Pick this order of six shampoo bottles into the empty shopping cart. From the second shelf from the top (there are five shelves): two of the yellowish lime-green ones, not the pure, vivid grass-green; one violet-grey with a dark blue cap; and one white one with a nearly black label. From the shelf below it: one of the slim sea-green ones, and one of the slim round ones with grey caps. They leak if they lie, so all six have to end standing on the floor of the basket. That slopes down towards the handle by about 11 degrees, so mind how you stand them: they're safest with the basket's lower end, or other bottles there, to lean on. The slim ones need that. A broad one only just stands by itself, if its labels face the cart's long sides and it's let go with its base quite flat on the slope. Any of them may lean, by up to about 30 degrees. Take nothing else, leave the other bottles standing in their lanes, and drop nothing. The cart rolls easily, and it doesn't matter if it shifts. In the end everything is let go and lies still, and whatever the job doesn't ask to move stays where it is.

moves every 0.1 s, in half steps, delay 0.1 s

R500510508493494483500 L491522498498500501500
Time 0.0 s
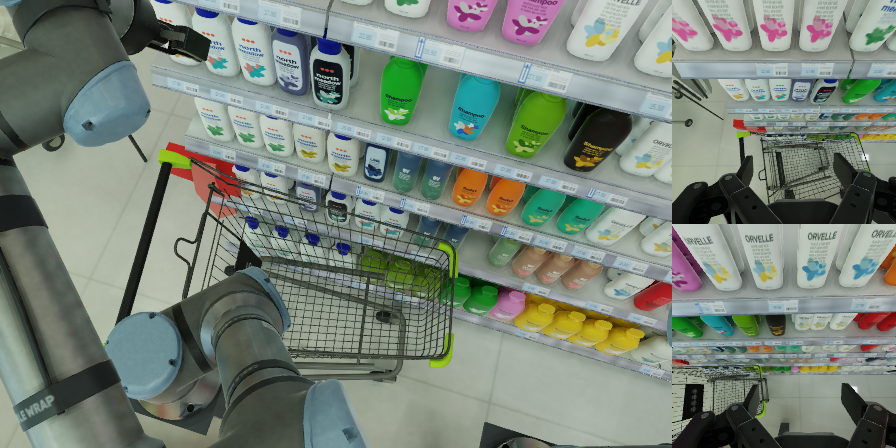C568 R616652326515587547595500470087 L442657381516589543595498470087

R499522519487486466500 L482546497496498501500
R500540529476478444500 L465590493492496502500
R499554535468470428500 L450628491488496503500
R499562542462464415500 L435664489486494504494
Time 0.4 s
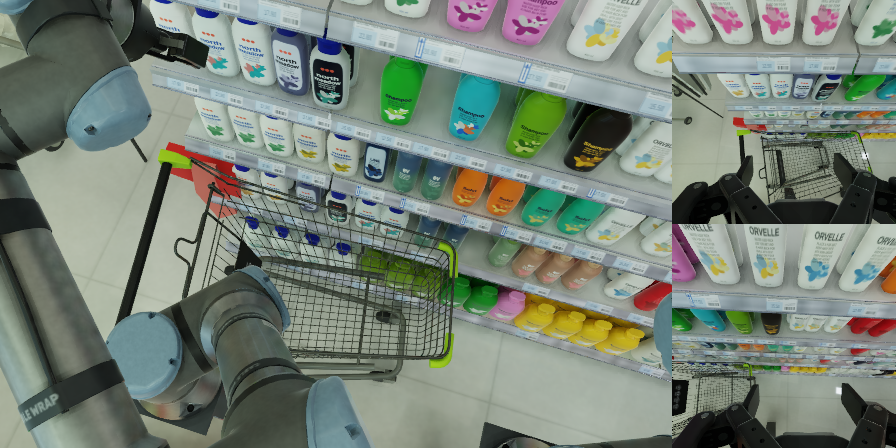C568 R616655328526587542596483476087 L439664381515590542596497471087

R498566544461460409500 L424690486483494505494
R496564545460458405495 L419706483483492505492
R494562545460458405495 L414716482481492505490
R492556546461456405493 L414720482481492505494
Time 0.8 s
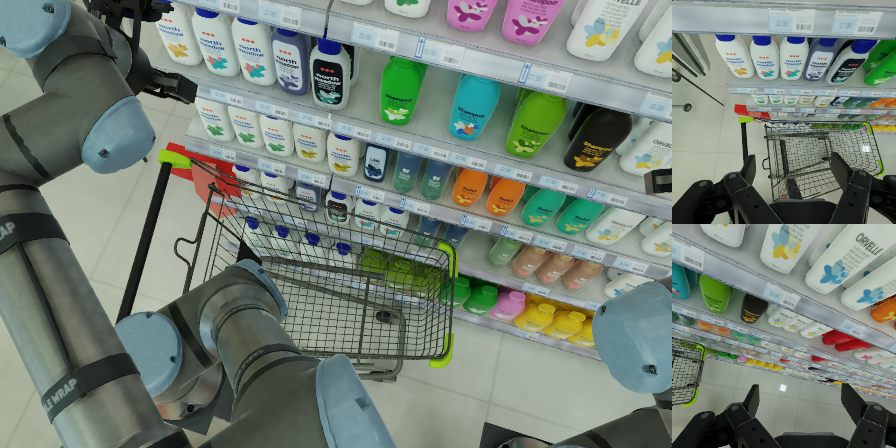C568 R616664333551579534584446497087 L430687380512593536597497474081

R492552546461454405490 L414722482481492505495
R488546547461454405500 L414722482481492505494
R486542547461452405500 L414722480481492505500
R480538549461452405500 L414722480481492505494
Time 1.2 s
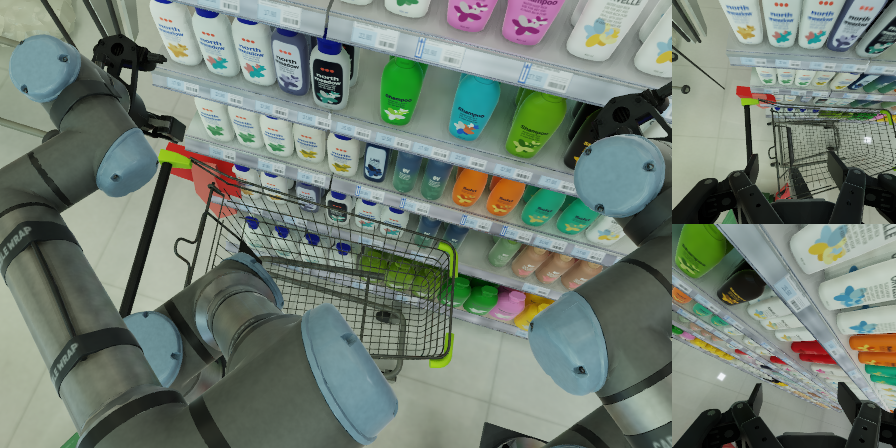C568 R615670338573559534556420521079 L419713378509595528597498478077

R476534550461452405500 L416724480481492505495
R471532554460450407500 L416724480481492505494
R467532555460450407500 L416722480479492506495
R462532558459448410500 L415722478479492506495
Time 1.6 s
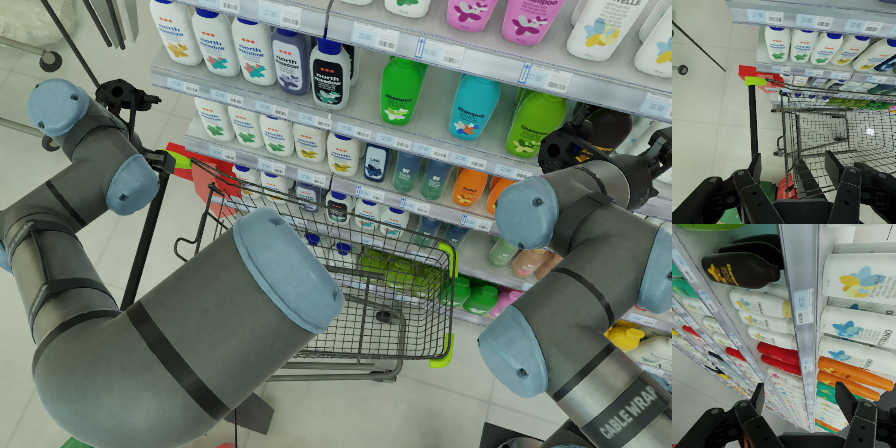C568 R613674344584534542515411543078 L409740376506598521598498481071

R456534560459448410500 L415722478479492506495
R451540563457446412500 L417722477481492505495
R447544564455444413500 L417722477481492505495
R441552566454444415496 L421712478483492505494
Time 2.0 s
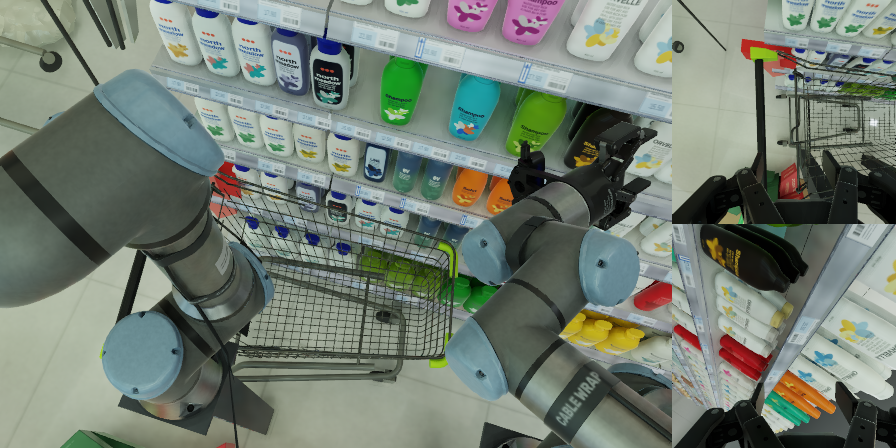C568 R608678352582511557472422556078 L398767374503599513599499485067

R437560567450442416500 L426702479482492503495
R434574570447442419494 L436668484485494504500
R433584572444440424490 L449638487488494503500
R430602579439438430495 L464594491492496502500
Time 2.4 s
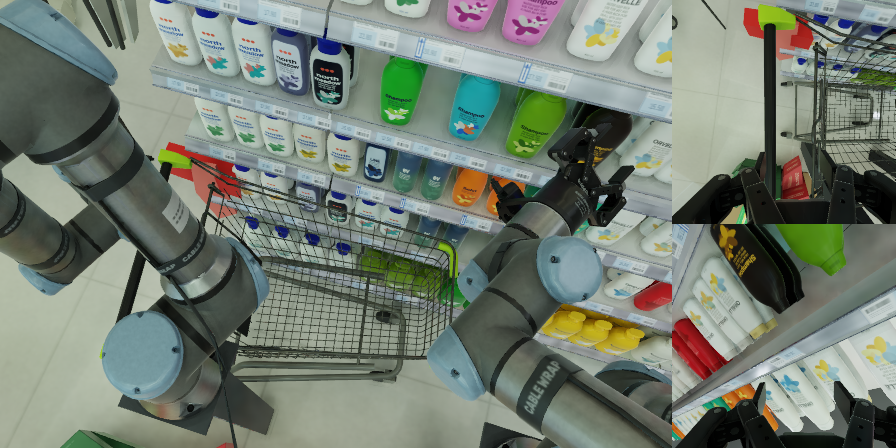C568 R601685360567498574435451558074 L390790372501600506599500488062

R430618584434438435500 L478558496
R431628589434438448500 L487532497
R435632595433440458500 L494516500
R445614588443450472500 L496508499
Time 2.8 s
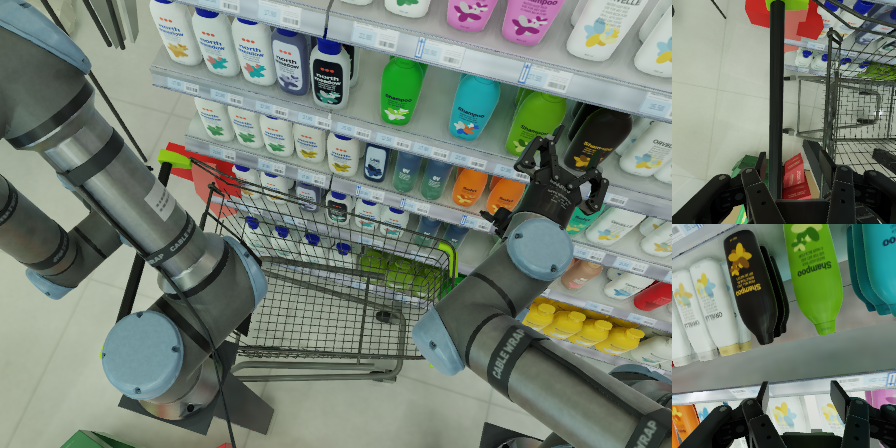C568 R592698371546505589412486546070 L387797371501600504599500489062

R455594579452458484500
R472564555469472492500
R483540536481482497500
R491522519489490499500
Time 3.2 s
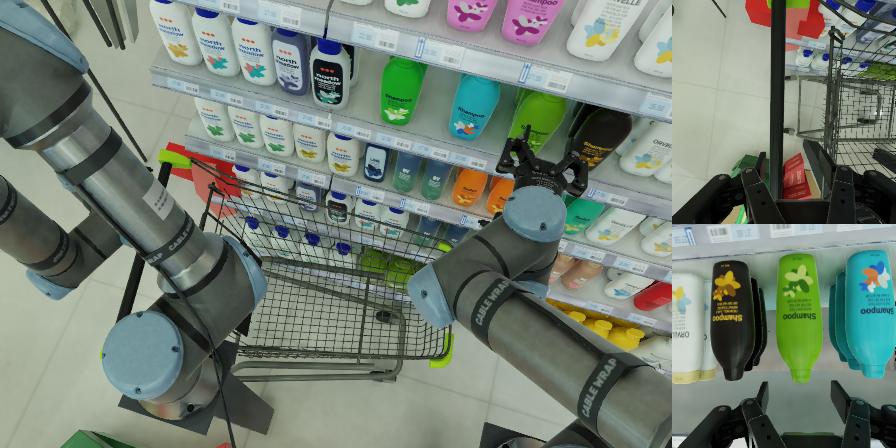C568 R588709379532519593406499533070 L387797371501600504599500489062

R496510509496496499500
R497504505
hold
hold
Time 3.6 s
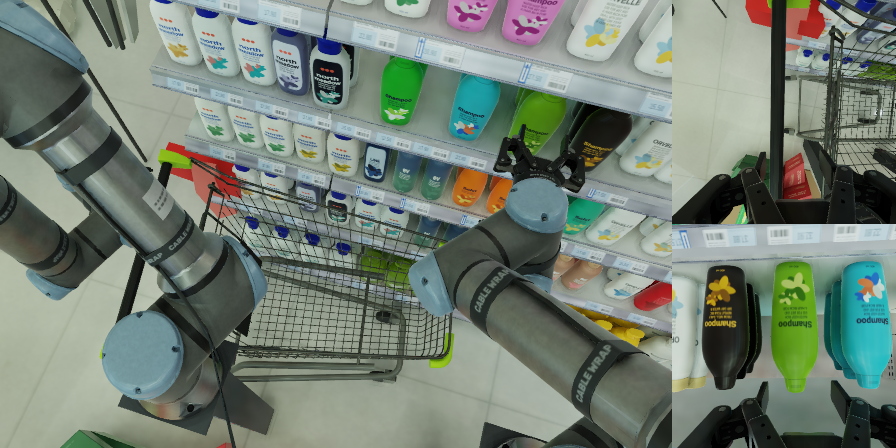C568 R587710380530520593405500531070 L387797371501600504599500489062

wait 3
R507498517 L498526501
R513498534 L496554501500502500500
R523498562 L490596501500504500500
R530496585 L486628502500506500500
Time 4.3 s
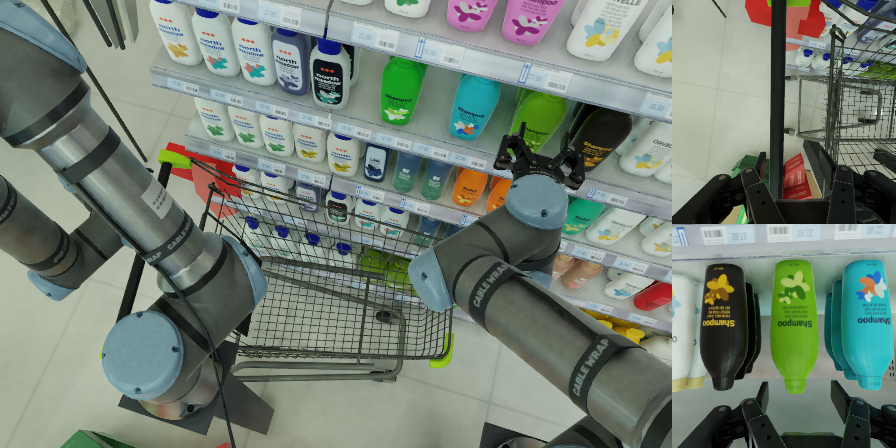C568 R588710383531520593405500531070 L386801371501600504599500488062

R535496596 L484650502500506500500
R536494602 L484664500500508500500
R533496589 L485652500500506500500
R527496576 L487638499
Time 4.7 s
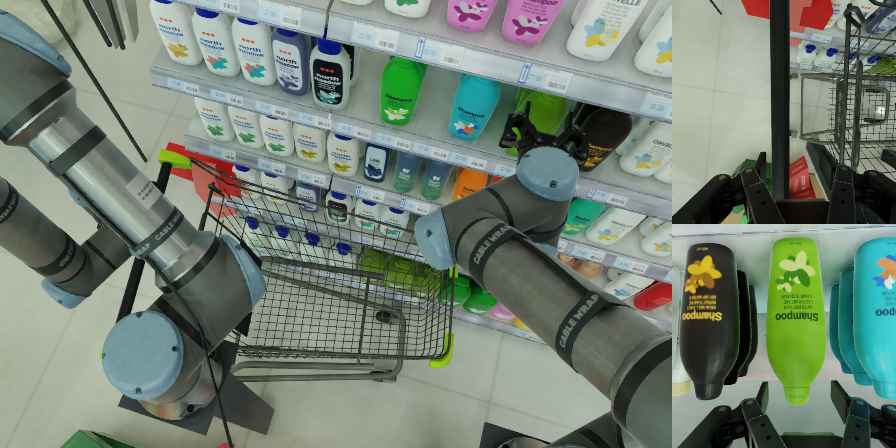C568 R592710394531520593405500531070 L384818372501600504599500486062

R518498551498500501460 L491598498
R513500532498500501460 L496564499
R507500517498500501460 L498536499
R504500507 L500518500
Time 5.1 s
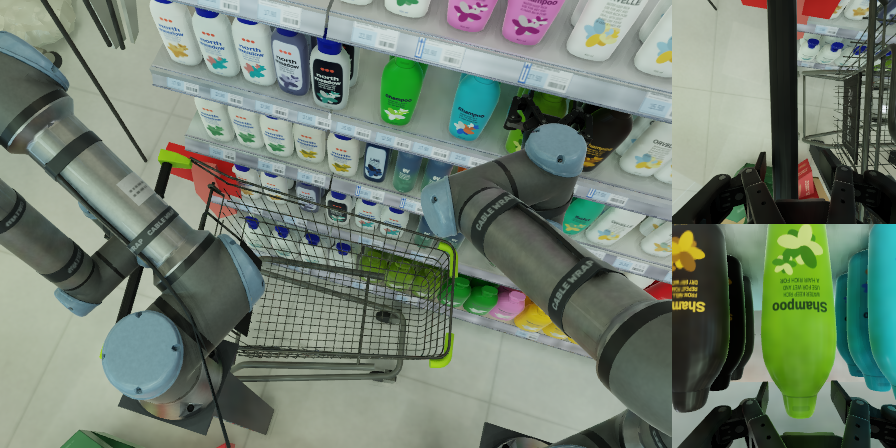C568 R594709400531521593405500531059 L383829372501600504599500485062

R501500504500500500460 L500510500
R501500502500500500460 L500506500
R500500500500500500460
R500500500500498500460
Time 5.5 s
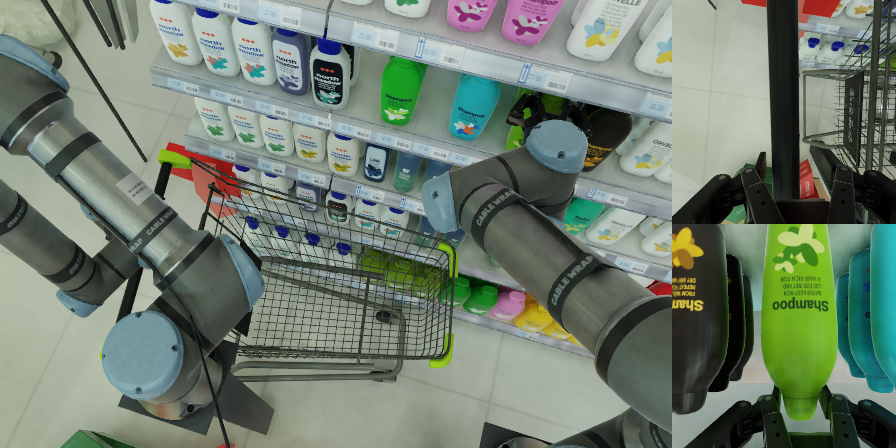C568 R594709401531521593405500531043 L383831372501600504599500485062

hold
hold
hold
hold
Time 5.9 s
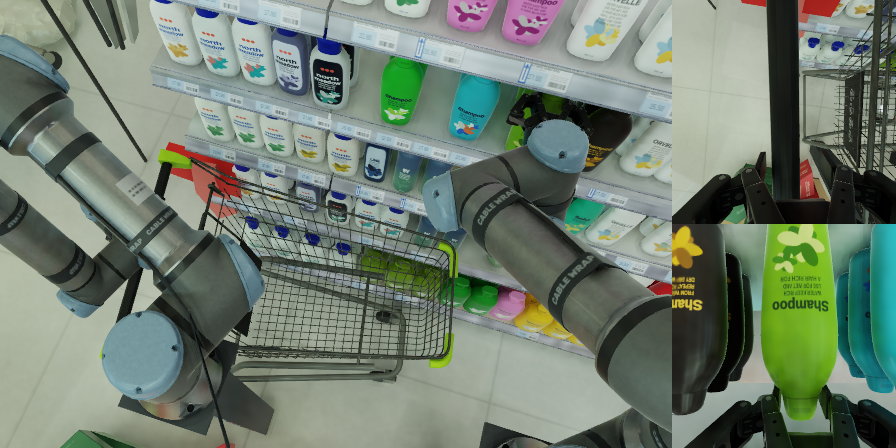C568 R594709401530521593405500531042 L383831372501600504599500485062

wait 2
R499494498 L508498498
R499486498 L516498498
R494482477 L530498496
R486480458 L540500495
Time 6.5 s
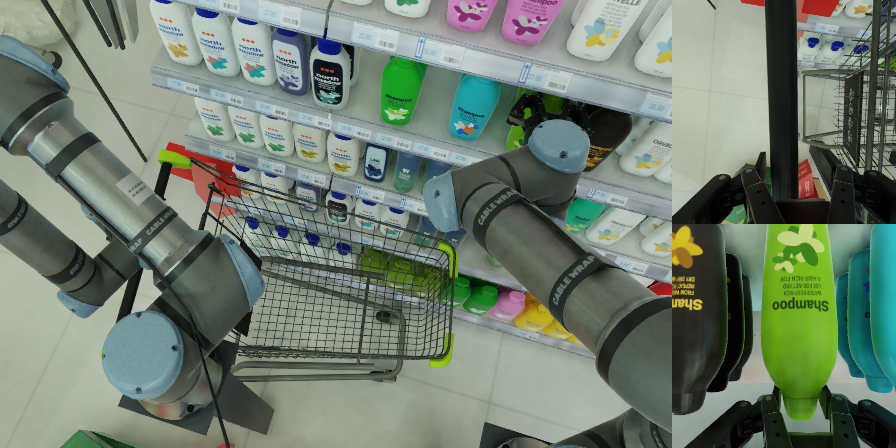C568 R594709401530521593405501530042 L384831372501600504599500485062

R474482420 L554500492
R465488389 L561502489
R454496370 L567502486
R445502360501498502490 L563502487
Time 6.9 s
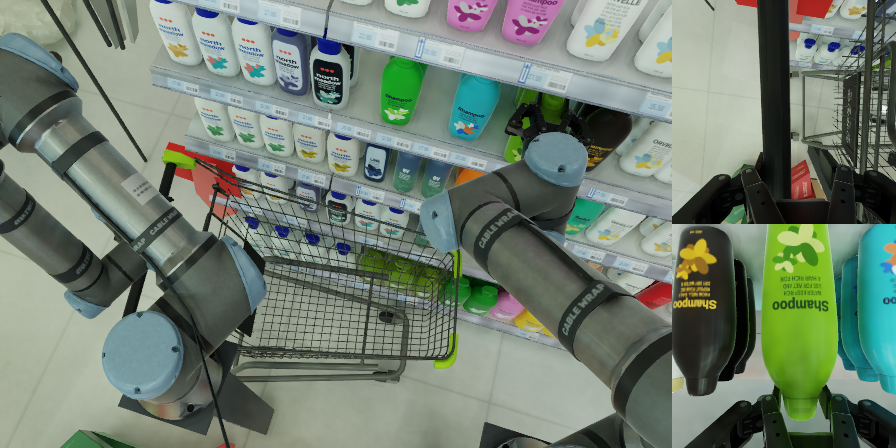C568 R591707391530521593405501530042 L390831371500600504599500485062

R425524379501488502490 L553502490
R410544405501480502490 L543502492
R383576445500466500490 L523482494
R361600478502454499490 L503462497
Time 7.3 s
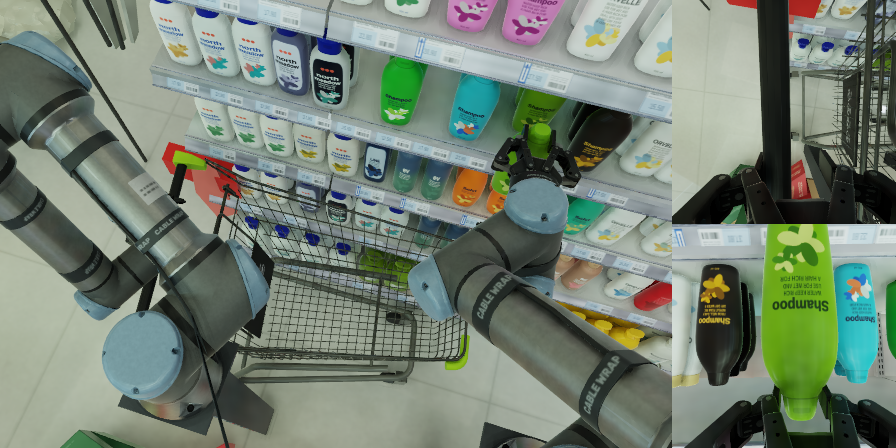C568 R581711377524522595403500525042 L396831370500600504599500485062

R340624498502444499490 L490418501
R325640511500436500490 L480376503
R316648511500432500490 L478346504
R311654508500430500490 L480326503
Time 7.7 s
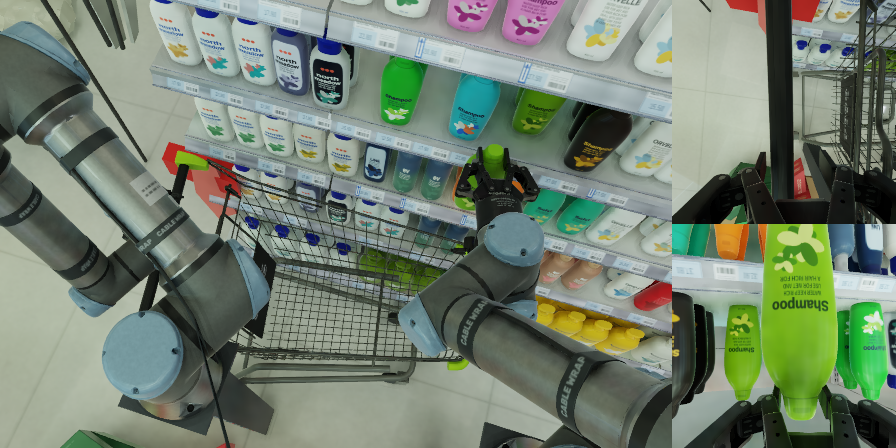C568 R561726378501521598400500501042 L394820370501600504599500485062

R310656502500430500490 L485342500
R308658495500430500490 L489362499
R309660486500428500490 L495404497
R310660480501428502490 L498440499
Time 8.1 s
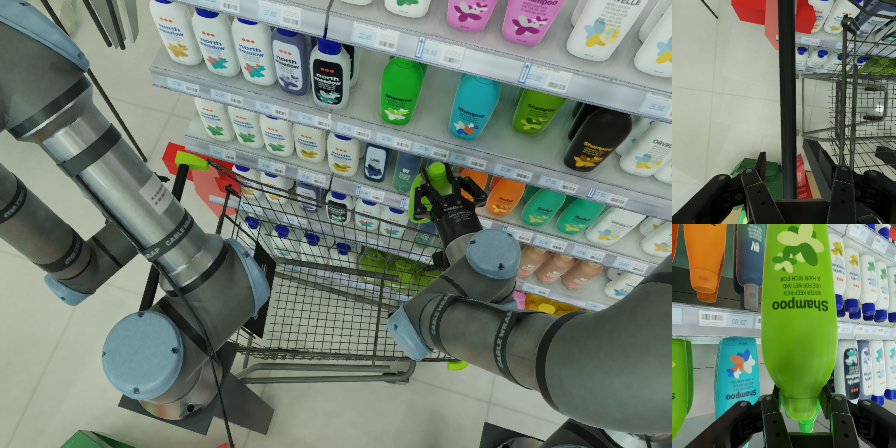C568 R538745378473522594404500472042 L392801370501600504599500485062

R310660473502428501490 L499468498
R314662466502428501490 L500484500
R321668460502428501490 L500494500
R326672454500428500490
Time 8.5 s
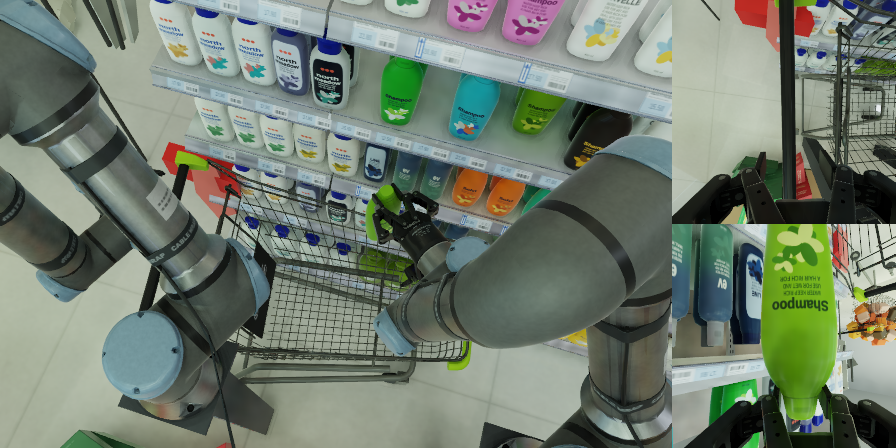C568 R515764375446521581417500444042 L392798370501600504599500485062

R335678450500428500490
R343684448500430500490
R353692449500432500490
R363700448500436500490
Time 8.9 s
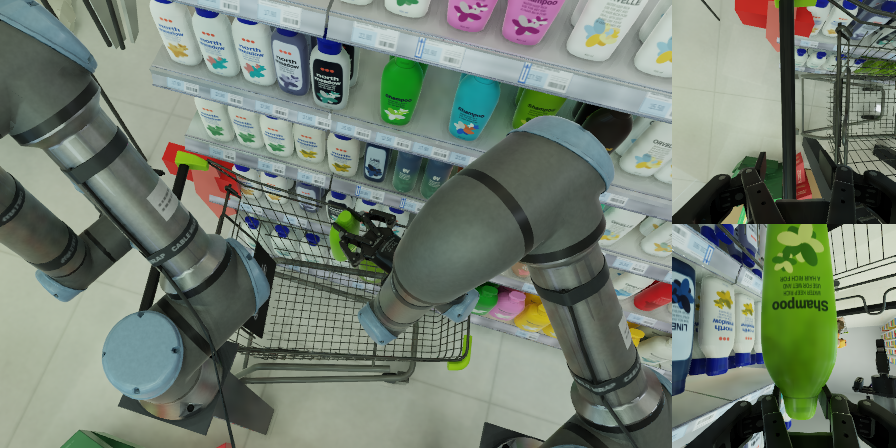C568 R495786369424522561437500422042 L392797370501600504599500485062

R377708453500440500490
R386714455500442500490
R398722462500446500490
R410728467499450498490
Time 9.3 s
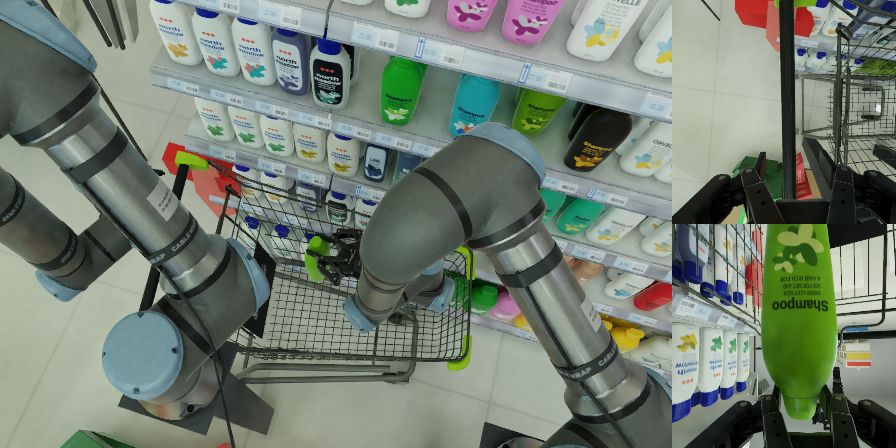C568 R480811364411522540459500409042 L392797370501600504599500485062

R422728474499456498490
R433728481499462498490
R445708488499468498490
R457690493499474498490
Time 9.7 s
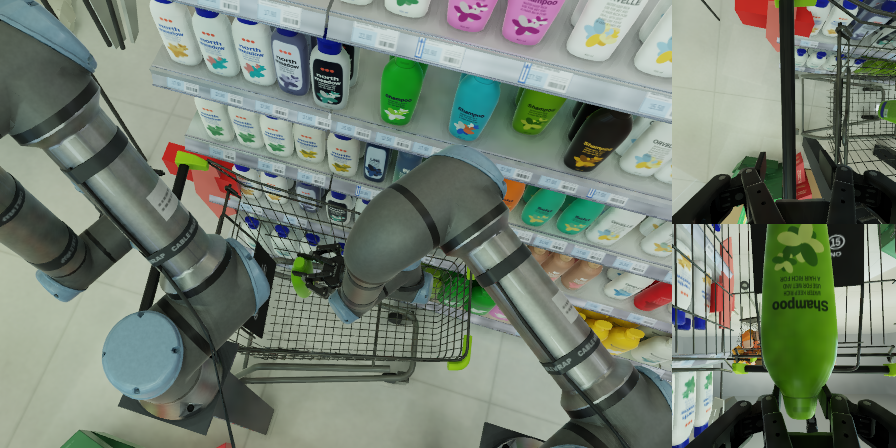C568 R470839361405523523476500403042 L392798370501600504599500485062

R468654496499482498490
R477624500499486498490
R485584500499492498490
R492552500
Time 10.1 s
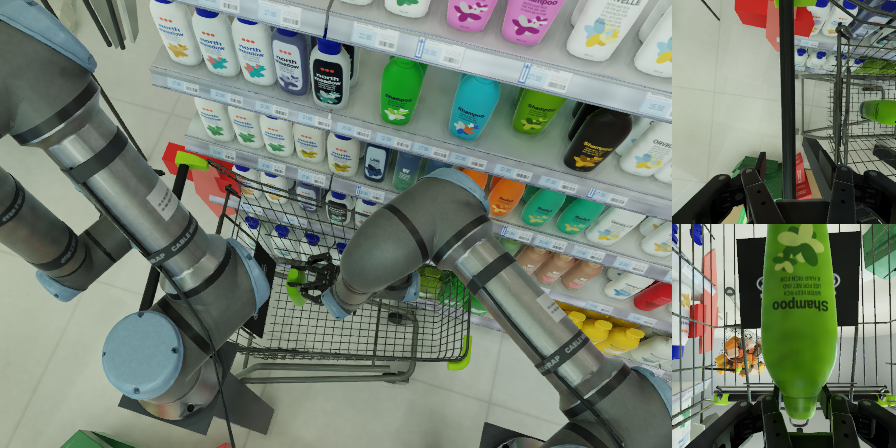C568 R466857361404524516484500401042 L392798370501600504599500485062

R496528501
R498514501
R498506501
hold
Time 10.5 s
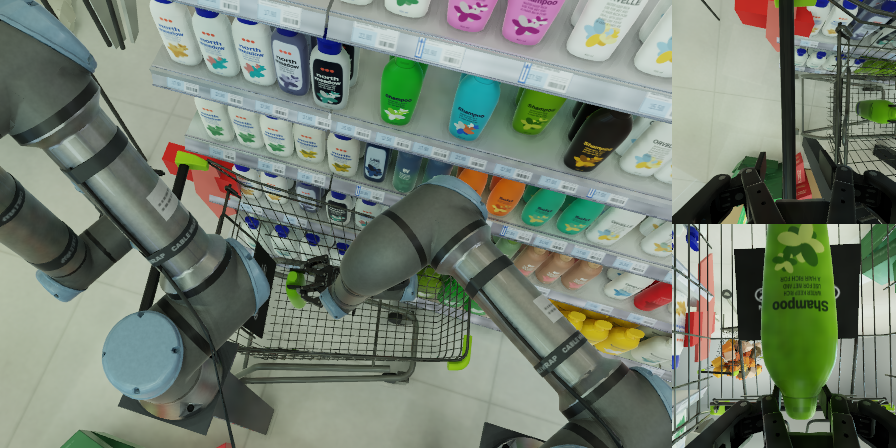C568 R466860361404524515484499401042 L392798370501600504599500485062

hold
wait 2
R490518501
R482538501
R465574501499498496490
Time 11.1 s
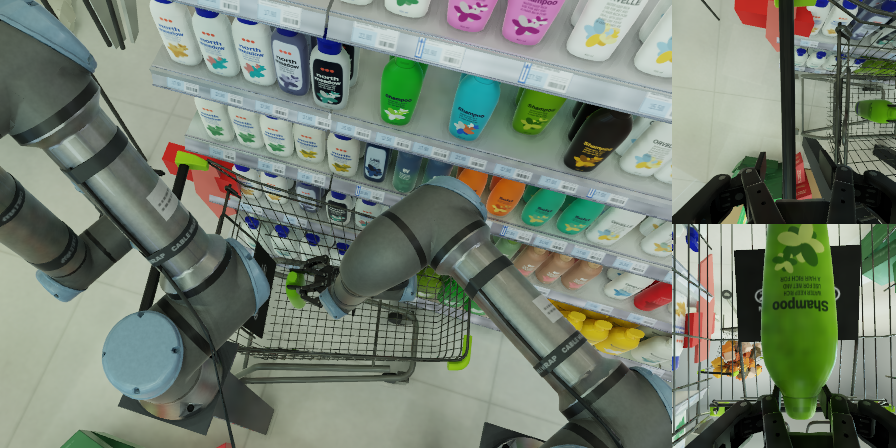C568 R465861361404524515484500401042 L392798370501600504599500485062

R452604501
R442628501498498494490
R434642501500498492490
R436636501500500492490
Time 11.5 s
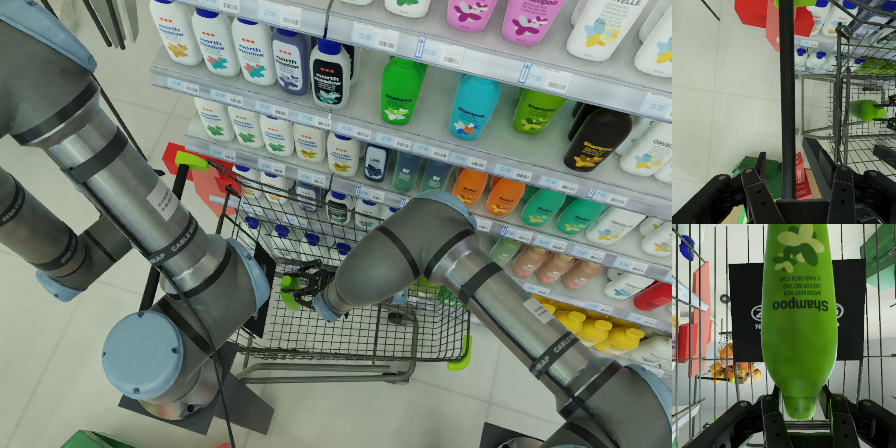C568 R459874362404526514485499401042 L392798370501600504599500485062

R438626502499500490490
R447602502499500490490
R455582502499500490490
R468554503500500494525
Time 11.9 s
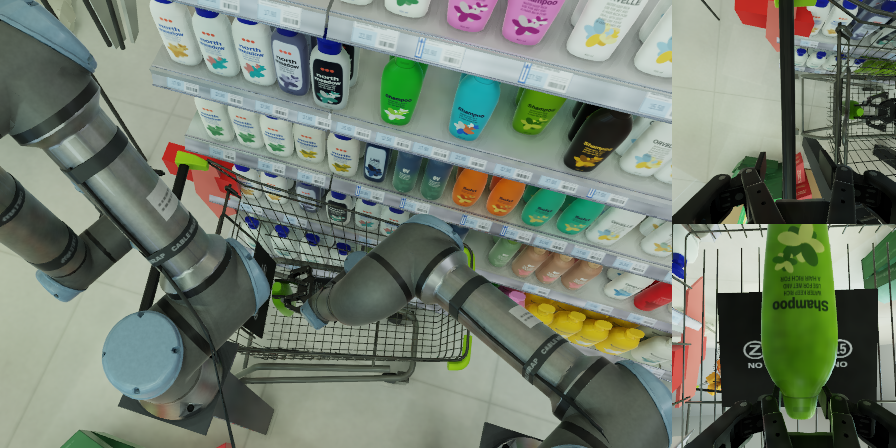C568 R452889362406530514485500401042 L392798370501600504599500485062

R480532501499500496525
R488518501499500498525
R494508500499500498525
R498504501500500500523
